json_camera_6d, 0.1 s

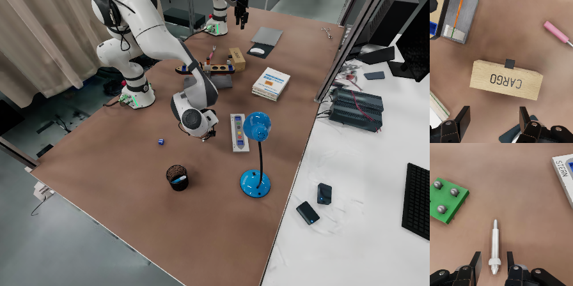R -59 -44 1012, 6 11 99, 99 13 -7, 35. L 161 -756 1249, 1 59 81, -38 -75 54, 64. Camera 849, -1 -59 -81
{"right": {"position": [-0.059, -0.044, 1.012], "rotation": [0.134, -0.986, 0.099, 0.989, 0.127, -0.075], "gripper": 0.035}, "left": {"position": [0.161, -0.756, 1.249], "rotation": [-0.926, 0.311, -0.216, -0.379, -0.749, 0.544], "gripper": 0.064}}

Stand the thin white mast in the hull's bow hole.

{"right": {"position": [-0.059, -0.043, 1.041], "rotation": [0.129, -0.987, 0.096, 0.989, 0.121, -0.088], "gripper": 0.035}, "left": {"position": [0.161, -0.756, 1.250], "rotation": [-0.926, 0.311, -0.216, -0.378, -0.749, 0.544], "gripper": 0.063}}
